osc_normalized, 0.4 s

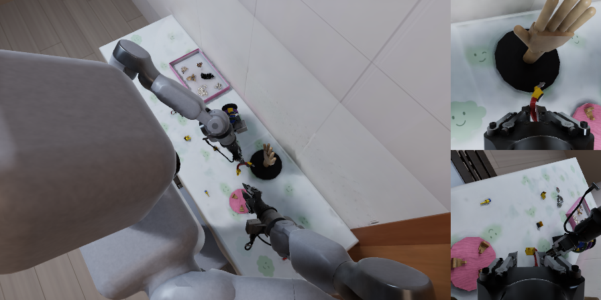R 295 -25 143, 8 76 -65, 46 55 70, 29. L 380 84 60, 21 -39 -90, -36 -88 29, 9. Camera 107 -174 1105, 21 31 -93, 83 -56 0

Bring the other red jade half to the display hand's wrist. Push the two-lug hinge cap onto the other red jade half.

[0.002, -0.001, -0.001, 0.000, 0.000, 0.000, 0.33, 0.186, 0.036, -0.038, 0.097, -0.114, -0.025, 1.00]
